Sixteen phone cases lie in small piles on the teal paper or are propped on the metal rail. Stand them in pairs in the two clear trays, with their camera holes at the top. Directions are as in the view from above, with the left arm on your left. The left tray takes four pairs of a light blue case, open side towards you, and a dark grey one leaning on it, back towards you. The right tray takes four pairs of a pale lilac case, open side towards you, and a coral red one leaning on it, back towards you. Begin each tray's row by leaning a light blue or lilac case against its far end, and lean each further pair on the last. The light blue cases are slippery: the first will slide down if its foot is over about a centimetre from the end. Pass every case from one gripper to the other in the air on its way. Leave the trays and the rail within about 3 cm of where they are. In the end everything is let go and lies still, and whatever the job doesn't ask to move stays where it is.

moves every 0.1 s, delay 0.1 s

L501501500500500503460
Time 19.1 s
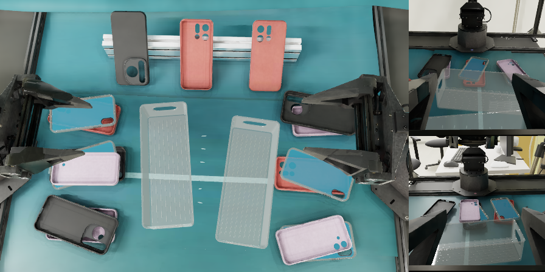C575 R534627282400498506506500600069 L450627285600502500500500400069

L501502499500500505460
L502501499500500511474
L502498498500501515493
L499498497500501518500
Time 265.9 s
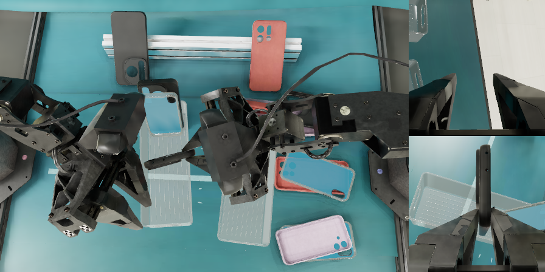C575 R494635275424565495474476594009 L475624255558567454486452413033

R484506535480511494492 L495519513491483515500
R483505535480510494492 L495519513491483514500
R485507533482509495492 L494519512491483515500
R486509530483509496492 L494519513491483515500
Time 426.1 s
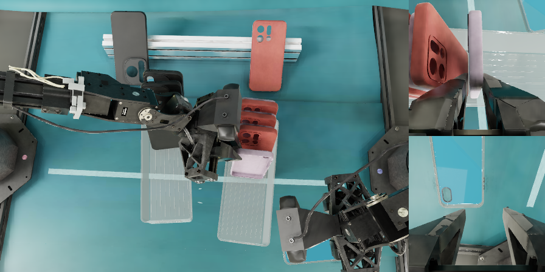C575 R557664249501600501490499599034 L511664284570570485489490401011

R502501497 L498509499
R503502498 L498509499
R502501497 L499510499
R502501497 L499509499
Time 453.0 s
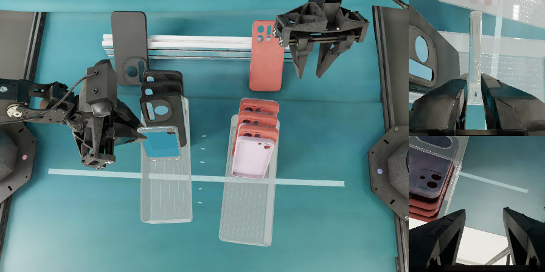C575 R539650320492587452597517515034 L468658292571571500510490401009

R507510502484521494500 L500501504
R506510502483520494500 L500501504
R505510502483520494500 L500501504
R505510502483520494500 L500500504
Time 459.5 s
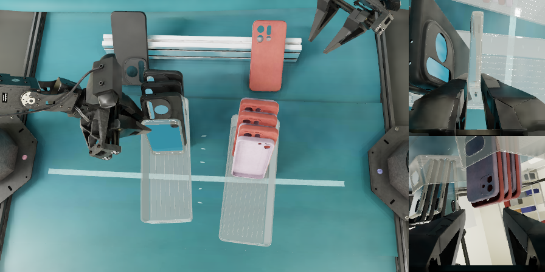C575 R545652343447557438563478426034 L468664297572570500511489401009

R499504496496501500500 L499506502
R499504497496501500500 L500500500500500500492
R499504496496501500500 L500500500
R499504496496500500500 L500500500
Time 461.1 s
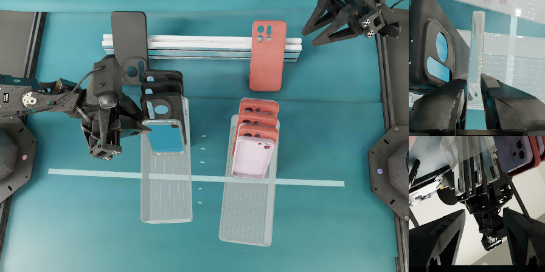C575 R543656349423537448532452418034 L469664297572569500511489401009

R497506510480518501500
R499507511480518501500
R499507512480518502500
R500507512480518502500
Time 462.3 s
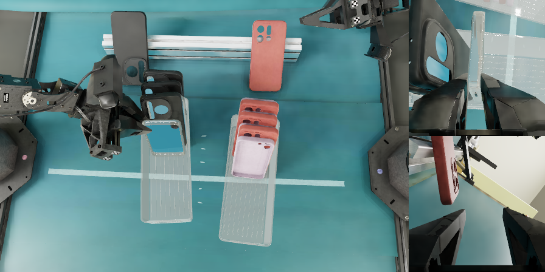C575 R547667363404516479498417444034 L469664297572569500511489401009

R500517506497501501500
R500515506497501501500
R500512506
R500510504
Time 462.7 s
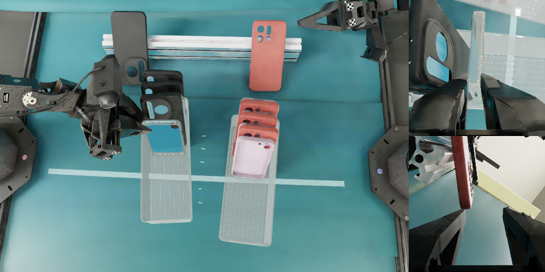C575 R547672365404516479498417445034 L469664297572569500511489401009

R500510503
R501510503
R500510503
R500509503
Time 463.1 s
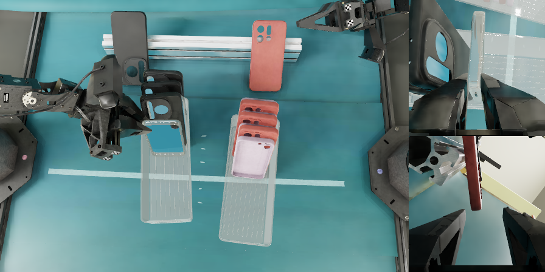C575 R547674366404516479498417445034 L469664297572569500511489401009

R500507501
R501505501
R500504499
R500503499
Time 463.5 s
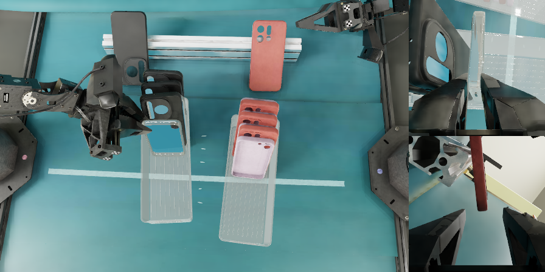C575 R547676367404516479498417445034 L469664297572569500511489401009

R500503499
R500503500
R500502500
hold
hold
R500502499
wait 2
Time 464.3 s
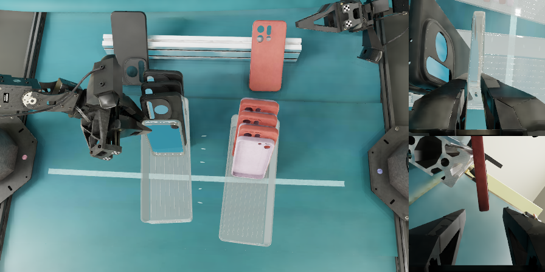C575 R547676367403516479498416445034 L469664297572569500511489401009

hold
hold
hold
hold
hold
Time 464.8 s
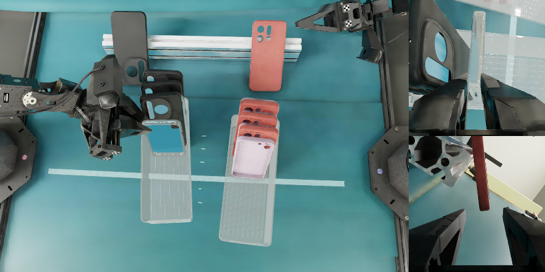C575 R547676367403515479499416446034 L469664297572569500511489401009

hold
R500501498
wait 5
R496500500502500500500
R493500500503499499500
R488501499
R484501496
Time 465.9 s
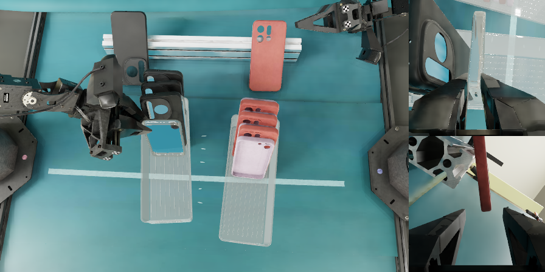C575 R546677367403515480498416446034 L469664297572569500511489401009

R486501497
R489501498
R490501498
R489501498
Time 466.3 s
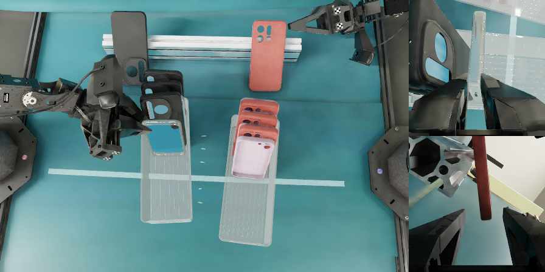C575 R542677367403516480498417445034 L469664297572569500511489401009

R490502498
R490502497
R491501498
R492501498
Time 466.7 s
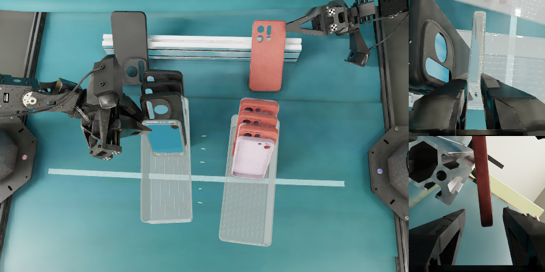C575 R540678366403516480498417445034 L469664297572569500511489401009

R495501498
R497501499501499499466
R497500499501499500466
R497500499501499500480
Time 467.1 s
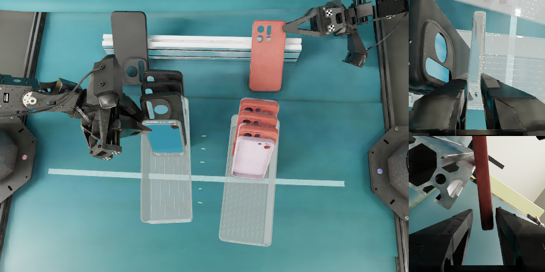C575 R539678366403516480498417445016 L469664297572569500511489401009

R498500499501499500489
R498500499501499500489
R497500499501499500489
R498500499
R497499499
R497499498
R497500499
R497500499
R498499499
R498499499
R497500499
R497500499
R497500499
R497500499
R497500499
R497499499
R497499499
R497499499
R497500499
R498499499
R497500499
R497499498
R497500499
R497500499
R497500499
R497499499
R497499498
R498499499
R497497498 L500499504500500500514
R497493498 L499500507500500500506
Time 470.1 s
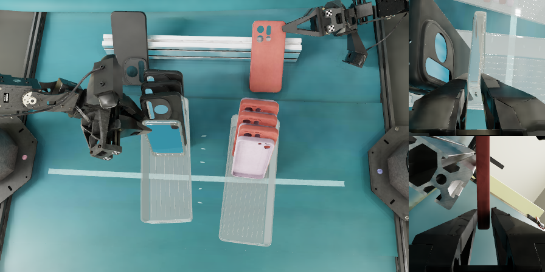C575 R539678366403516480498417445012 L469664298572569500511489401010

R497483496 L500500506
R497473493 L500500502
R496462490503498500490 L499499500
R495457488503498500490 L498498500
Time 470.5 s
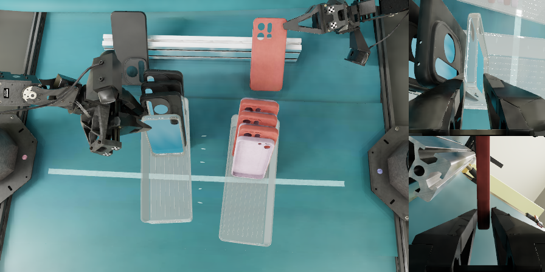C575 R539673365403516480497417445012 L468664299572569501511489401015

R495468489503498500490 L498498500
R490470488507497501490 L496494500
R484466486510497502490 L493492500
R484470487510497501490 L493493499
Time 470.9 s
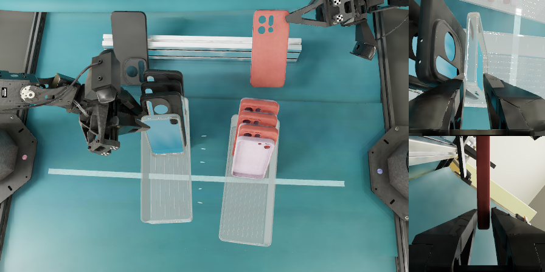C575 R537662362404517479499420441012 L467663299572569500511489401015

R481470486512497502490 L490492500
R478469486514496502490 L487489500
R478470485514496503490 L486491499
R475465485517496504490 L485479502
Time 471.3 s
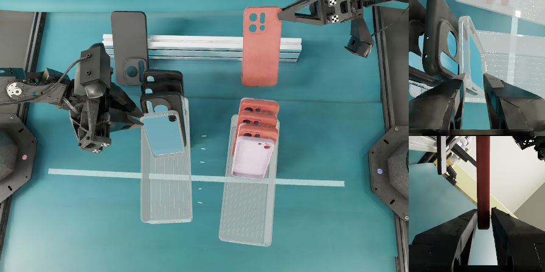C575 R531652357404518477503428431012 L465659300573569501511489401015

R471459484520495504490 L484468504501500501500
R468453482523494505490 L493451510502499501500
R466451481524494505490 L503441513503498501500
R466450482524495505490 L509438516504498501519
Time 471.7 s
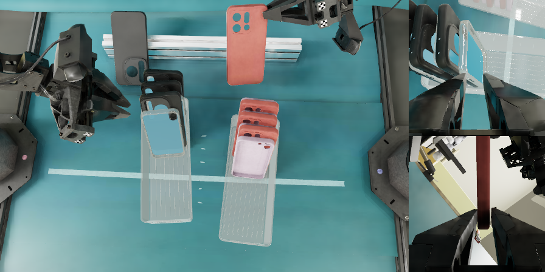C575 R521639351405520475510444418012 L461647302572570502512489401015

R467450482525495505490 L512436518504498501519
R467450481525494506490 L515438521504498501511
R467449481525494506490 L517440522504497502500
R468451481523495506490 L520442525504497502500
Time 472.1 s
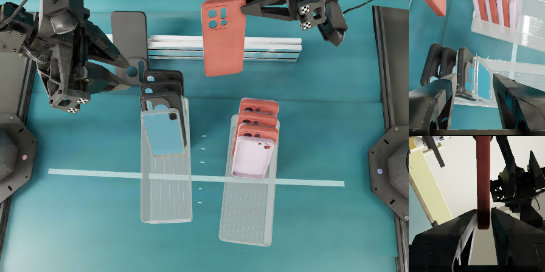C575 R510623345406523474517468407012 L466624308571570507515494401033

R469451482523495506490 L522444527505496502500
R478462487518496505490 L520459527505496502500
R486472493512498504490 L516473522504497501500
R492479496508499503490 L513483517502498501500
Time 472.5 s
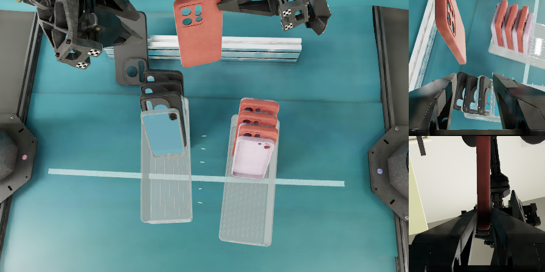C575 R500611339407525473524487404012 L474607317569571514520500402033

R494481498507500503490 L511487514502498501500
R495482497506500503490 L509489511
R495484497505499503490 L507491507501499500500
R497484497504500503490 L505495508501498501500
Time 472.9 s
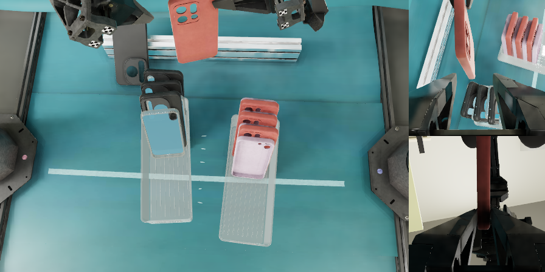C575 R499609338407526474525491403012 L477603321568571516521502402033

R497486498504500503490 L505496507
R497487498504500503490 L506496507
R498486498503500503490 L506496507501499500500
R498487498503500503490 L505496508
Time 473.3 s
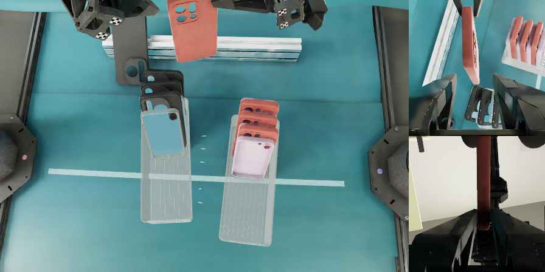C575 R499609338407526474525492403012 L479602324567572518523503403033

R498486498503500503490 L503498505
R498487498503500503490 L502498502
R498487498503500503490
R498487498503500503490
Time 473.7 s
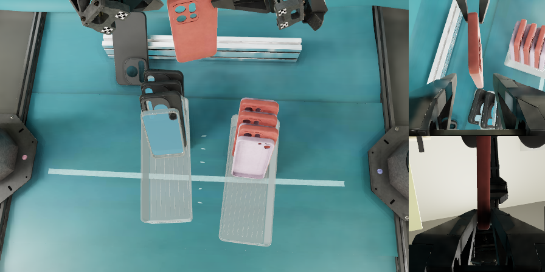C575 R499609338407526474525492403012 L480602325567572519523504403033

R498487498503500503490
R498487497503499503490
R498486498503500503490
R498487498503500503490
R498486498504500503490
R498487498503500503490
R498486498503500503490
R498487498503500503490
R498487498503500503490
R498486498504500503490
R498486498503500503490
R498486498504500503490
R498487498504500503490
R498488498503499503490
R498487497503499503490
R498487498503500503490
R497488499503500503490
R497487499503500503490
R498488498503500503490
R498488498503500502490
R497488498503500502490
R498487498504500503490
R497487498503500503490
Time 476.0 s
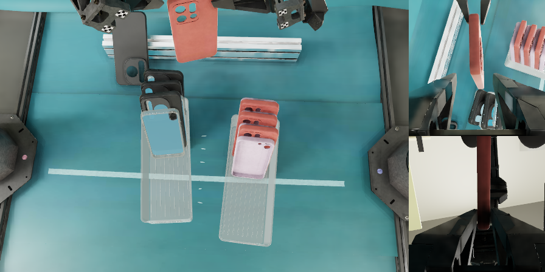C575 R499609338407526474525492403012 L481601325567572519524504403033

R497487498503500503490
R498487498503500503490 L501507500499499500500
R498487499503500503490 L503511500498499500500
R498487498503499503490 L505519500496499500500
R498487498503500503490 L505523500495499500500
R498487499503500503490 L505522502495498500500
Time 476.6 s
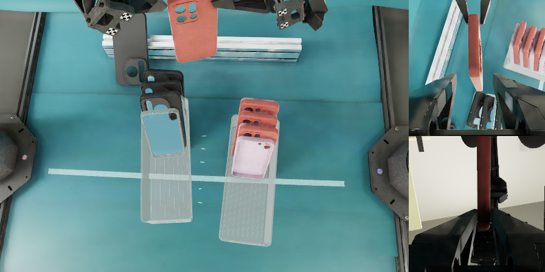C575 R499609338407526474525492403012 L482604325568571518524502403033

R497487499503500503490 L506519502496499501500
R498487498503500503490 L506515502
R497487498503500503490 L506515501
R498487499503500503490 L505514502
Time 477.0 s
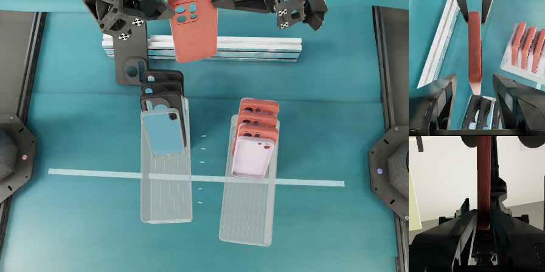C575 R499609338407526474525492403012 L484608326568572516525498403033

R497487498503500503490 L503511501
R498487499503500503490 L503510499
R498487498503500503490 L505510499
R498488498503500503490 L504510500
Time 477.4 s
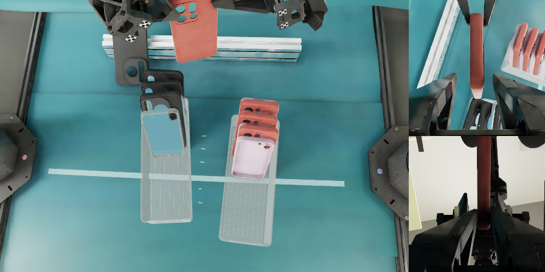C575 R499609338407526474525492403012 L485610327568572516525498403033

R498487499503500503490 L502509499
R498487498503500503490 L501507497
R498488498503500502490 L500506497499500501467
R498488499503500502490 L501506497499500501467
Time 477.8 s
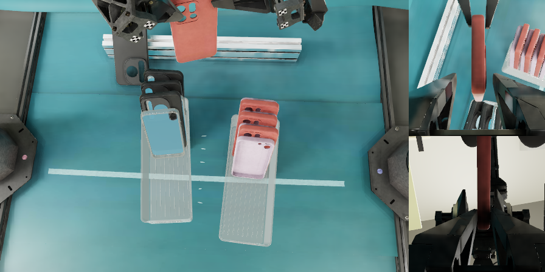C575 R499609338407526474525492403012 L486611327567572516526498403026

R497488498503500503490 L500506498500500501481
R498487498503499503490 L500506499500500501490
R498487498503499503490 L499505499500500500490
R498487498503499503490 L499505499500500500490
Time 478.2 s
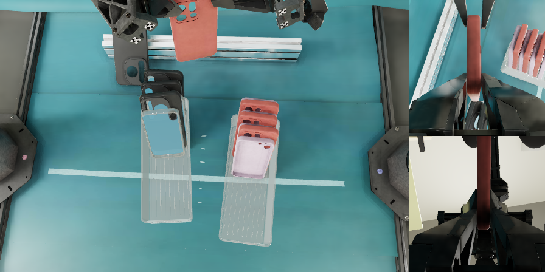C575 R499609338407526475524493403012 L487611327568572516525498403011

R497487497503500503490 L499505499
R497487497503500503490 L499505499
R497486497503500503490 L499505499
R497486497503499503490 L499505499
R497487496503499503490 L498505499
R497487497503499503490 L499505498
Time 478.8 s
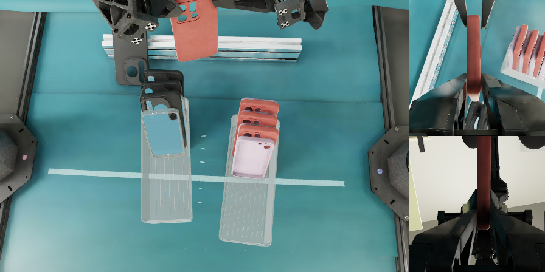C575 R499609338407526475524493403012 L487612327568572516526498403011

R496485497503500503490 L499504499
R497485497503500504490 L499504499
R497486496503499504490 L498503498
R497485497503499503490 L498503499
R496485497502500503490 L498504499
R496486496502500503490 L498504499
R497485496502499504490 L498503499
R497485496502499504490 L498503499
R496485497502500504490 L498503498
R496485497502500504490 L499502499
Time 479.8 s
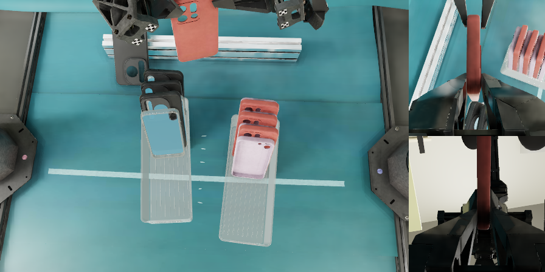C575 R499609338407527475524493403012 L487612327568571516526498403011

R497486497502500503490 L499502500
R497485497502500503490
R497485497502499504490 L500502499
R497485498502500504490
R497485497502500504490 L499502500
R497486497502500503490 L499502500
R497485497502500504490
R497485497502500504490 L499502499
R497486497502499503490
R497485497502500504523 L499502500
R497485497502500504523 L499502500
R497485498502500503518
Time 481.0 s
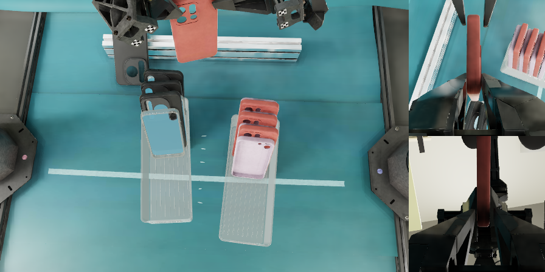C575 R499609338407526475524493403024 L486613326567572516526498403011

R498487498503500503500
R498487498503499503500
R498487498503499503500
R497488497503499503500
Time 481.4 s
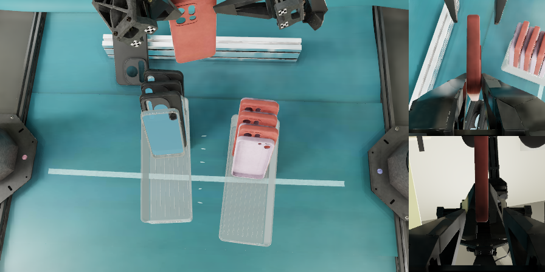C575 R499609338407526474525492403034 L486613327567572516526498403011

R497488499503500503500
R497488499503500502500
R503487500503500502500
R507485501503500503500
R518482505504501502500
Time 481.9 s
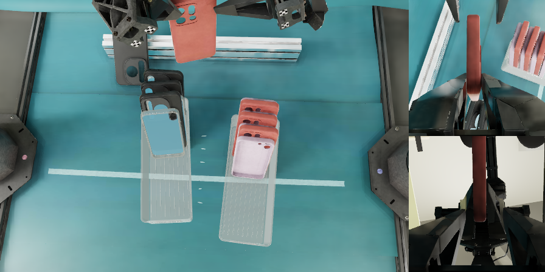C575 R499608337407526473526493404034 L486613327567572516526498403011

R527481508505501501500
R526485506508501498500 L504495494499501500490
R520489502511501496500 L507491487499503500490
R510492498514502494500 L513488475499505500490
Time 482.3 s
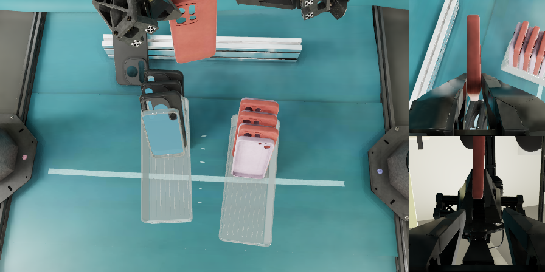C575 R507604339408529475526498403034 L486613326567573516525498403011

R503492495516502493500 L517486465498507499490
R499491495515501494500 L518488464498508499490
R498488494515500494500 L518493464498508499490
R498489495515501494500 L519497463498508499490
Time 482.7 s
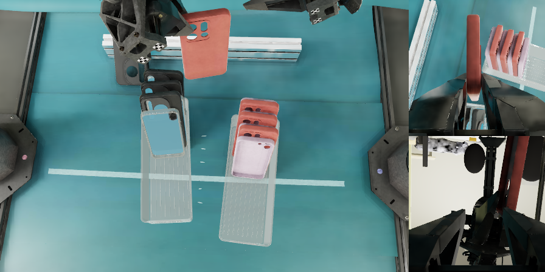C575 R509605337411542481525508403034 L491609316568573509518495402010

R498488495516501495500 L520498460498508499490
R498488495516501495500 L520504460498508499490
R498488495516500495500 L520509461499508499490
R498488495517500495500 L519512462499507499490
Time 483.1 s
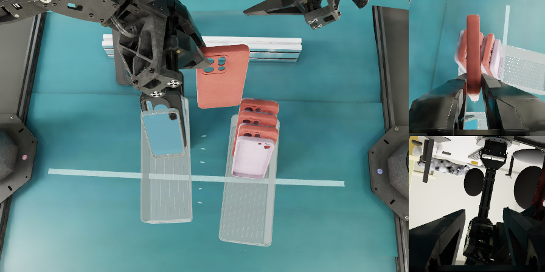C575 R509604334416553488526520405034 L498611304568573501510493401010

R497487496517500495500 L518517463498507499490
R498488496516501495500 L517522465498507499490
R498487496516501495500 L515526467498507500490
R498487498512501498500 L510519477499505501490
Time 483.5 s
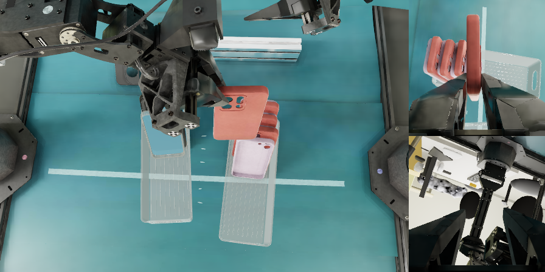C575 R509604332422562497528531409034 L504616292569572494502490401010

R497486498512500498500 L509521478500505500490
R498487498514500496500 L509526476499505500490
R497486496516500496500 L512531472499506500490
R497486497512500498500 L507522478499505500490
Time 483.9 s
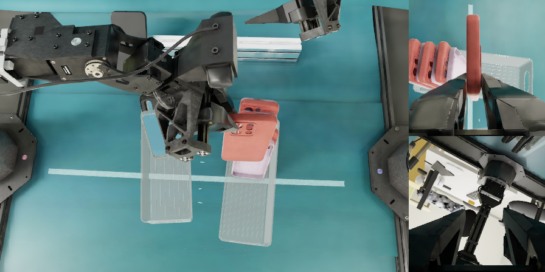C575 R508604330427569505531539413034 L507624285569572490497488401010

R497486498513500498500 L506524480500505500490
R498487498515500496500 L508530481500504500490
R497486496516499496500 L508530481499504500490
R497486494518499494500 L505530485500504500490
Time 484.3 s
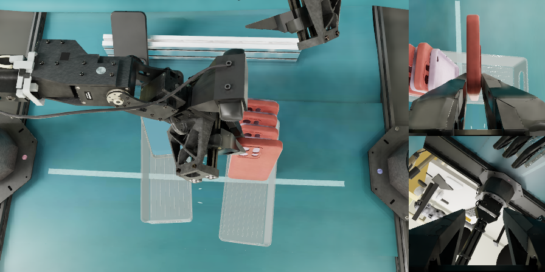C575 R508604328433573514534547418034 L510633279569571486493487401010

R498486494520500493500 L502531492
R498486494521500492500 L501533499
R497486494520499492500 L500530502
R497488497516499495500 L499522502
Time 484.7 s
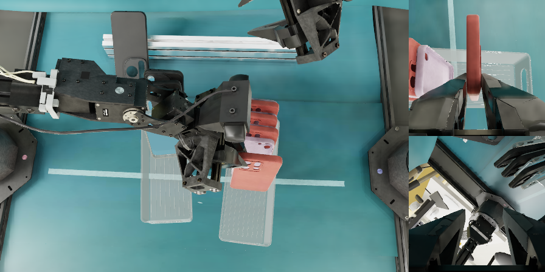C575 R508603324442576529540557429034 L512644277568571484490487401010

R496489499514500496500 L499518504
R496489500512500497500 L499517506
R495489499511499498500 L499515506
R495490499509499499500 L498513506
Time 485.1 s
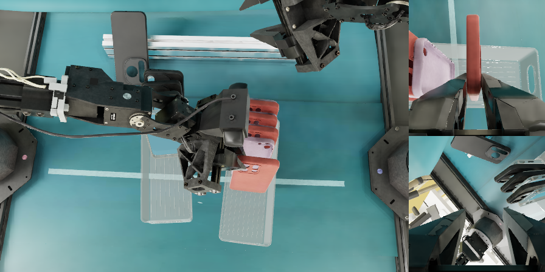C575 R508603322449576539545563436034 L512650277568571484489487401010

R495490499508499499500 L499511505
R494490500507499500500 L499507504
R494490500506499500500 L498508503
R495490500507499500500 L498508504
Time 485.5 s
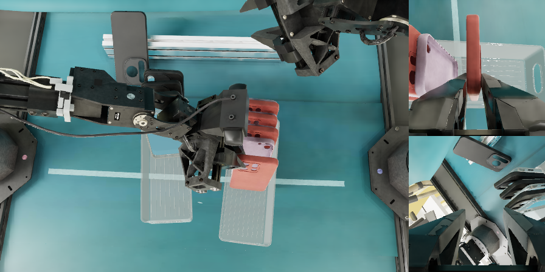C575 R508603321452576544547565440034 L512653278568571484490487401010

R495490499507499500500 L498509505
R494490499506499500500 L498507504
R494490500504499501500 L499505503
R494490501503499502500 L498503502
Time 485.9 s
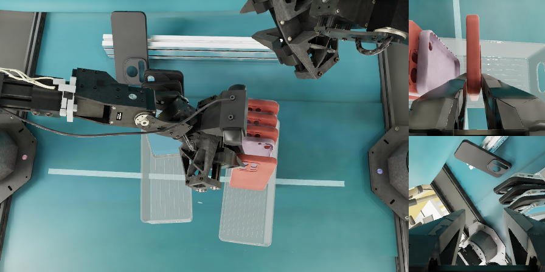C575 R508603321454575547549566443034 L512655279568571484490487401010

R494490500503498503500 L498502502
R495490500503498503500 L498501501
R495490501503499503500 L498501502
R495491501503499502500 L498502502
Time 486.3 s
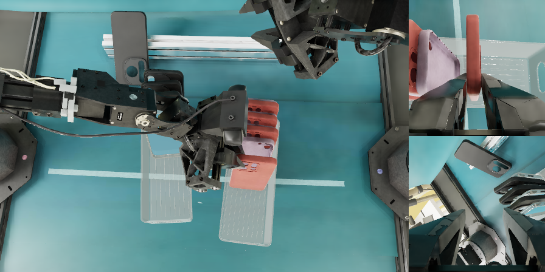C575 R508603321454575547549566443034 L512655279568571484490487401010

R495490500503499502500 L498501502
R495492500503499502500 L498501501
R495491500503498502500 L498501501
R494491500503498502500 L498501502
